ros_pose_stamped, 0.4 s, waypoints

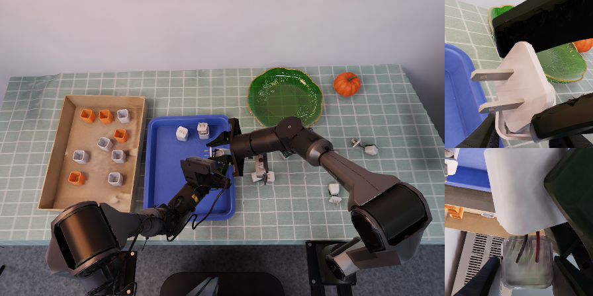R 271 11 165, 8 81 -58, -98 -3 -17, 29. L 266 -9 114, 75 -58 -32, -41 -79 46, 31. Camera -3 -2 900, 36 -1 -93, -4 -100 0
right_pose: {position: {x: 0.2711, y: 0.0113, z: 0.1650}, orientation: {x: -0.663, y: 0.590, z: 0.271, w: 0.372}}
right_gripper: {position: 0.0294}
left_pose: {position: {x: 0.2664, y: -0.0091, z: 0.1138}, orientation: {x: 0.811, y: -0.061, z: 0.485, w: 0.322}}
left_gripper: {position: 0.0306}

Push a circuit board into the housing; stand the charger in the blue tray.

right_pose: {position: {x: 0.2744, y: 0.0070, z: 0.1592}, orientation: {x: -0.664, y: 0.594, z: 0.267, w: 0.368}}
right_gripper: {position: 0.0419}
left_pose: {position: {x: 0.2662, y: -0.0091, z: 0.1132}, orientation: {x: 0.812, y: -0.061, z: 0.484, w: 0.321}}
left_gripper: {position: 0.0000}
